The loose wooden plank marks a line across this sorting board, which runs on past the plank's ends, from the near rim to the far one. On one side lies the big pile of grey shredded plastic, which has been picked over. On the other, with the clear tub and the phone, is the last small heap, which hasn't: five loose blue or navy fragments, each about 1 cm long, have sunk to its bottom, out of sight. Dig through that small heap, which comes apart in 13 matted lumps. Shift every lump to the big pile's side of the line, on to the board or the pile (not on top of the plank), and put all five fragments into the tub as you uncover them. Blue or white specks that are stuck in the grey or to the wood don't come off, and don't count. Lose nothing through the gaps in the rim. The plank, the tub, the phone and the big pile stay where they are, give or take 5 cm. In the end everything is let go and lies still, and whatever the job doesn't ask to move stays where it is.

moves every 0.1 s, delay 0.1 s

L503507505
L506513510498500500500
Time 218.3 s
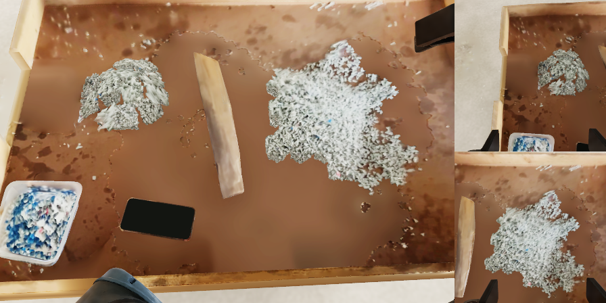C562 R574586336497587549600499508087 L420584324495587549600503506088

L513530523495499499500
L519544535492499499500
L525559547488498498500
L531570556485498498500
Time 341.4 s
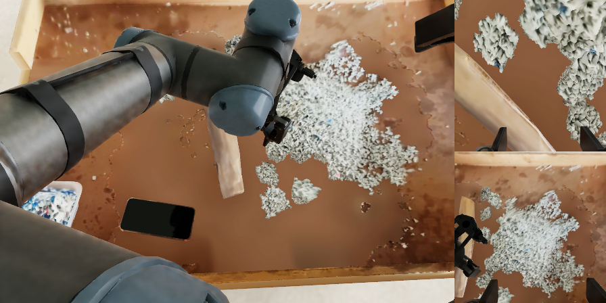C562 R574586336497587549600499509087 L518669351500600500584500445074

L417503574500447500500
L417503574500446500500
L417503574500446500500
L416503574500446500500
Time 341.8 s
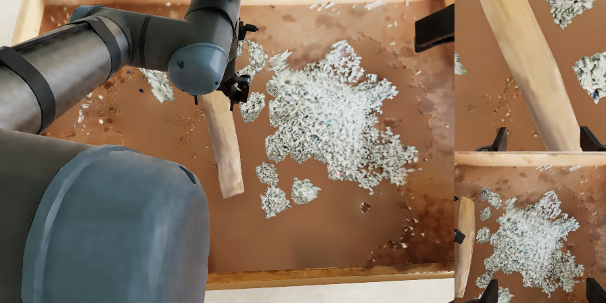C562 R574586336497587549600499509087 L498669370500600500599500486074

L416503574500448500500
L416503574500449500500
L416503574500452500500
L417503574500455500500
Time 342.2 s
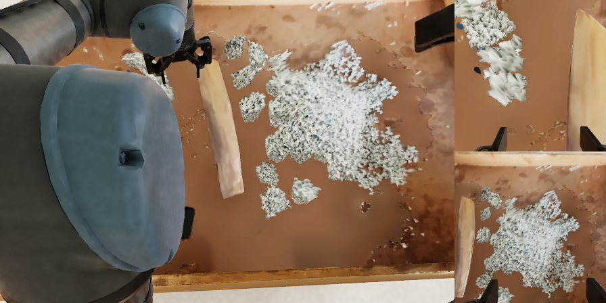C562 R574586336497587549600499509087 L478670388500600500595500530074

L421503570500461500500
L425503566500466500500
L438503554500475500500
L450503543500481500500
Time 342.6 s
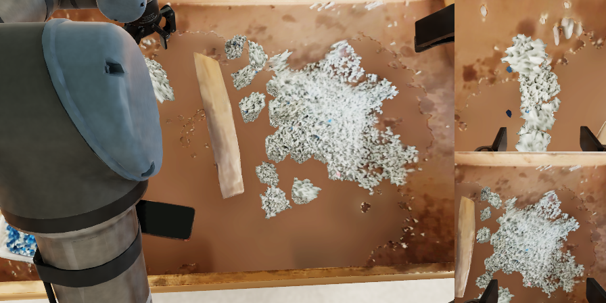C562 R574586336497587549600499509087 L459670405500600500580500560074

L467503528500488500500
L480502517500493500500
L489502509500496500500
L495501504
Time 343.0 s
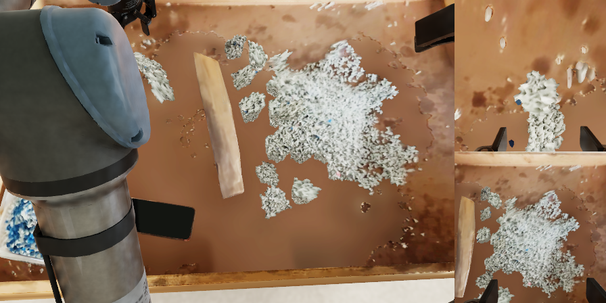C562 R574586336497587549600499509087 L450671413500600500572500569074

L497501502
hold
hold
hold
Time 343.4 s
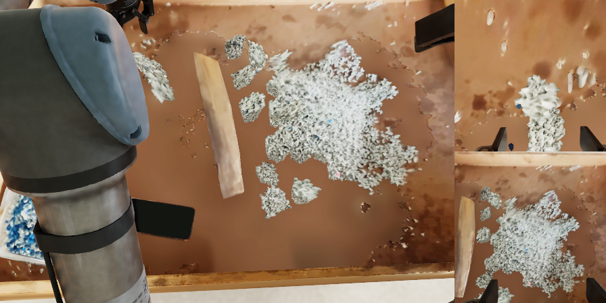C562 R574586336497587549600499509087 L449671414500600500571500570074

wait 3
L497505502500502500512
L495510505499504500512
L492524508500507500512
L490536511500510500512
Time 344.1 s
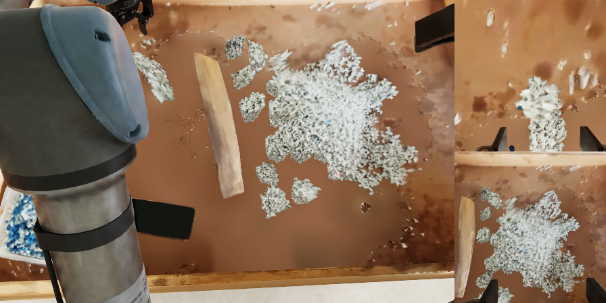C562 R574586336497587549600499509087 L448672414500600500572500570077

L492544509500508500507
L494548506500506500500
L496543503500504500500
L498538501
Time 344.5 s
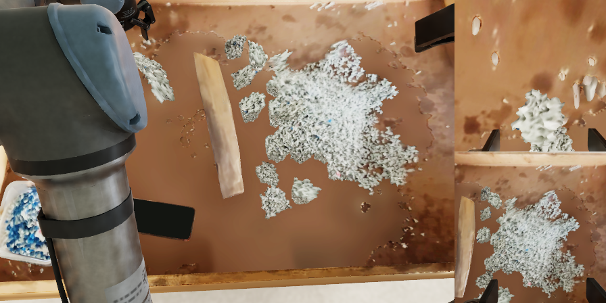C562 R574586336497587549600499509087 L446682417500600500576500565086

L499532500
L500528500
L500520500
L500513500
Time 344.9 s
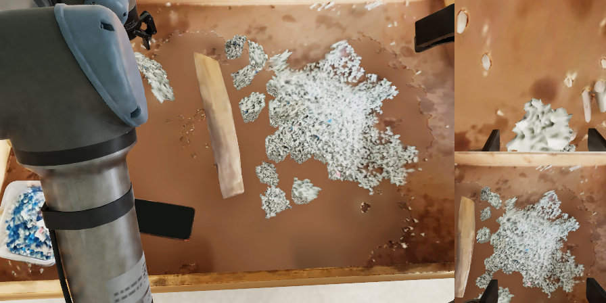C562 R574586336497587549600499509087 L446690417500600500577500564086

L500507500
L500504500
hold
hold
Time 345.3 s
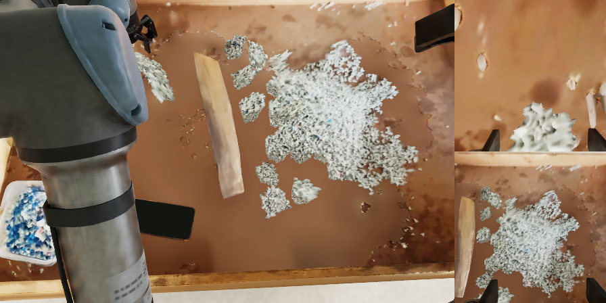C562 R574586336497587549600499509087 L446692417500600500577500564086

hold
hold
hold
L500499500500500500460
L500499500500500500460
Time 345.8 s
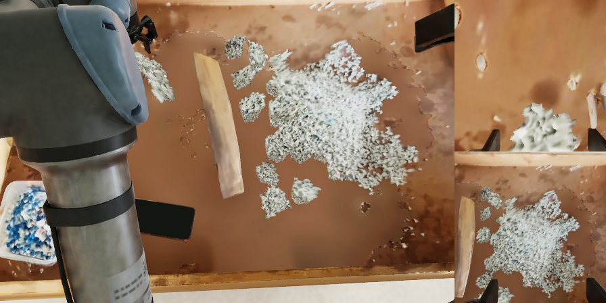C562 R574586336497587549600499509087 L446693417500600500577500563086

L500499500500500500460
L500500500
L500500500500500500460
L500500500500500500460
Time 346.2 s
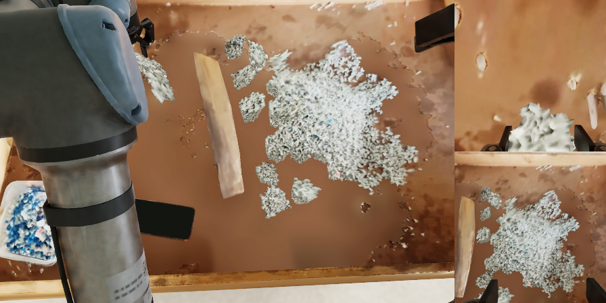C562 R574586336497587549600499509087 L446693417500600500577500563059

L500500500500500500460
L500500500500500500460
L500500500500500500460
L500492500
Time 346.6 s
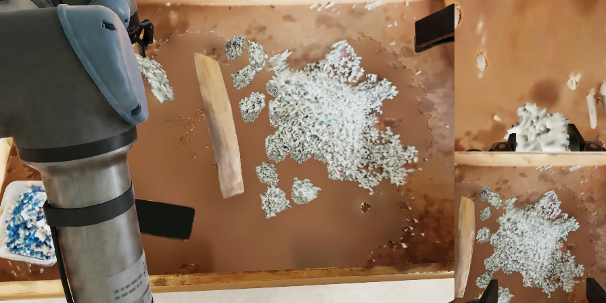C562 R574586336497587549600499509087 L446693417500600500577500563052

L500484500
L501464499
L501447499
L515440482
L528439464500501500490
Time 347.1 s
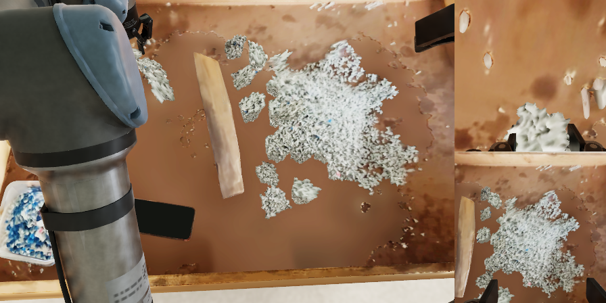C562 R574586336497587549600499509087 L446686416500600499577500563052

L545453444500503500490
L556469428500504500490
L564482418500505500490
L568490413501505500490
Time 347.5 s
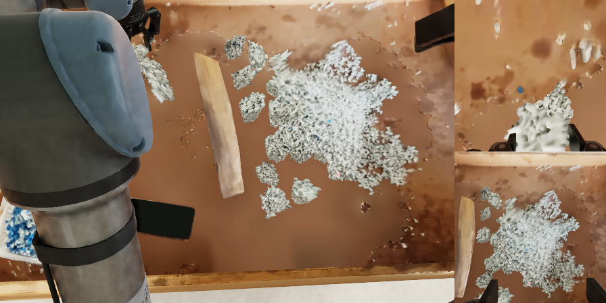C562 R574586336497587549600499509087 L455674405500600499578500562052

L570495410501505500490
L570497408500506500490
L571498408500506500490
L571498408500506500490
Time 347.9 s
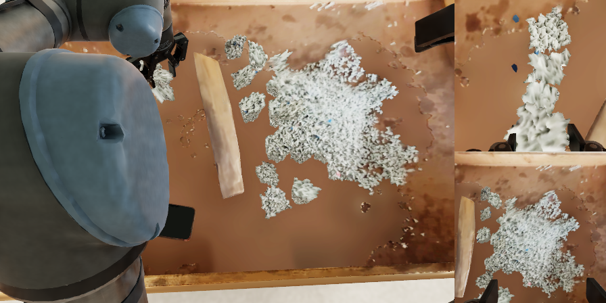C562 R574586336497587549600499509087 L472672384500600500581500558052

L571498408500507500490
L571498408500507500490
L570498408500507500490
L570498407500507500490
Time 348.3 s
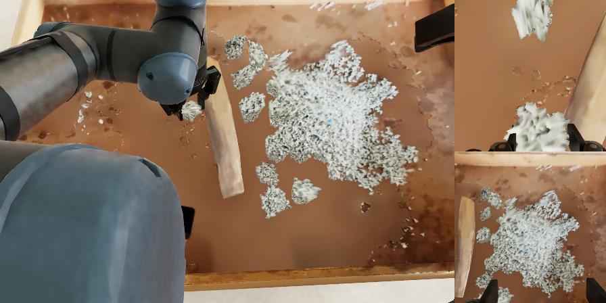C562 R574586336497587549600499509087 L489672362500600499584500554052

L570499407501507500490
L570499407501507500490
L570499408501506500490
L570499408500506500490
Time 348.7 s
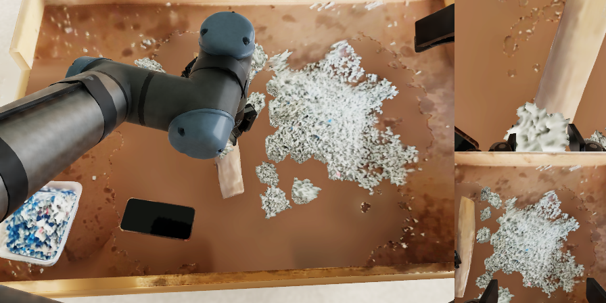C562 R574586336497587549600499509087 L506671339500600500587500549052

L570499408500505500490
L570499408500505500490
L564517416500505500490
L557535425500504500490
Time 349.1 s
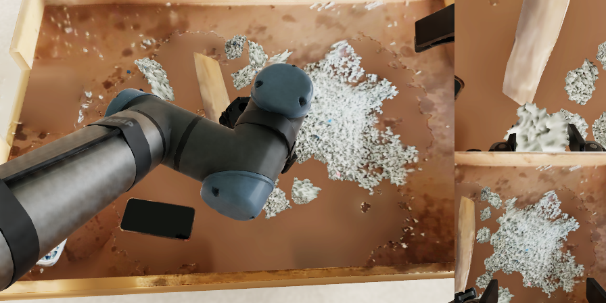C562 R574586336497587549600499509087 L524671317500600500590500545052

L540551446500503500490
L525562465
L514557480
L507548489
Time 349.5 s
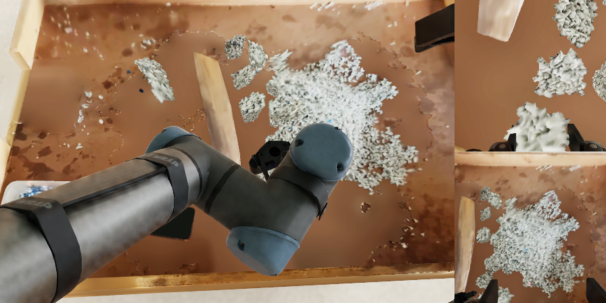C562 R574586336497587549600499509087 L535681303500600500591500542052

L503533494
L501521497
L501511498
L500506499
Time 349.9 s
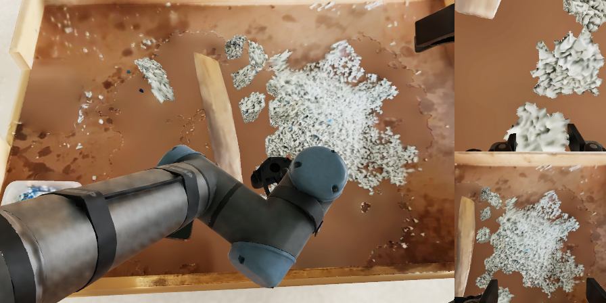C562 R574586336497587549600499509087 L536690301500600500591500542052

L500503499
hold
hold
hold
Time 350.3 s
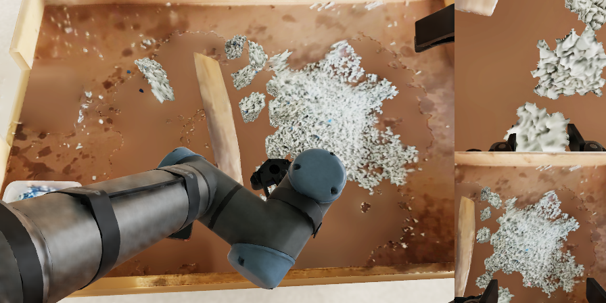C562 R574586336497587549600499509087 L536691301500600500591500542052

L501499500500500500518
L501498500500500500518
L501490500500500500518
L500482500500500500518
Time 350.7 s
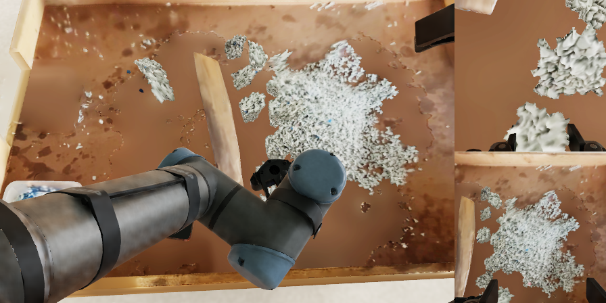C562 R574586336497587549600499509087 L536692301500600500591501542052

L499461502500500499518
L498442504500500499505
L481439521500505500500
L465442538501510500500
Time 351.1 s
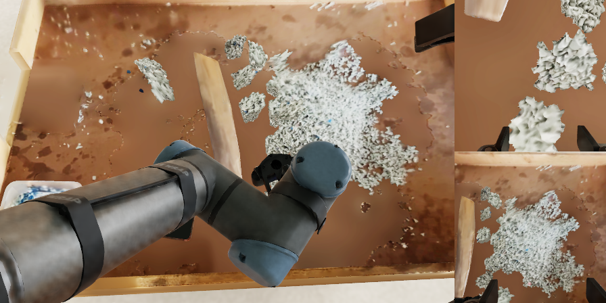C562 R574586336497587549600499509087 L535684301500600499591500542070

L447457555501518500500
L435472568501525500500
L427484575500531500500
L423491579500536500500
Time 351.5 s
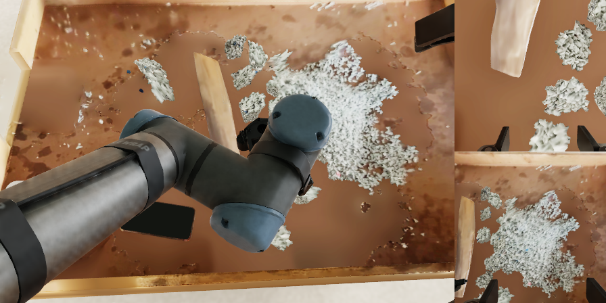C562 R574586336497587549600499508087 L525673313500600500596500529070

L421495581500540500500
L420497581500543500500
L419498582500546500500
L419498582500547500500
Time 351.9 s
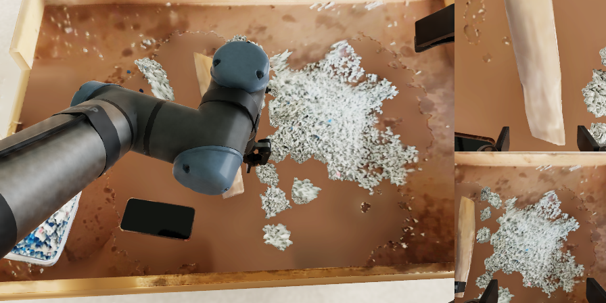C562 R574586336497587549600499508087 L507672332500600500600500497070

L419499582500548500500
L419499582500548500500
L419499582500547500500
L418499582500546500500
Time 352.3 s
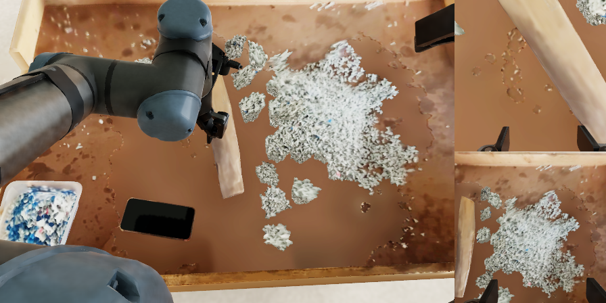C562 R574586336497587549600499508087 L488671352500600500591500459070

L418499582500543500500
L418499582500541500500
L422499578500536500500
L426499574500531500500
